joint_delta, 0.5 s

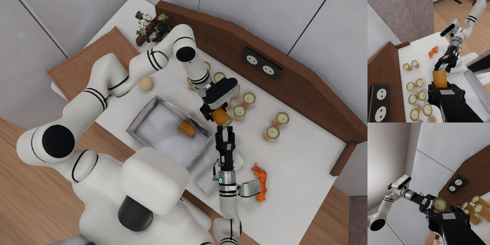R joints -7 123 57 51 -8 65 -117, 339 -35 216, 77 61 20, 52 -40 -75, 59. L joints -63 -102 92 71 -64 -97 67, 370 18 222, 1 -42 -91, -94 31 -15, 48. Camera 76 -66 1118, 22 17 -96, 59 -81 -1

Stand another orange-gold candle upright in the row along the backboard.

R548501467500570467468478 L500500500500500499500490
